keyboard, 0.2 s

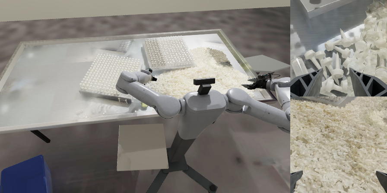R 801 900 817, -48 59 65, 80 -1 59, 82. L 65 1053 994, 24 74 63, 93 0 -36, 30. Camera 1103, 1 80 60, 100 -1 0

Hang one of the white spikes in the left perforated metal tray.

L> d1 f6 w2 x1
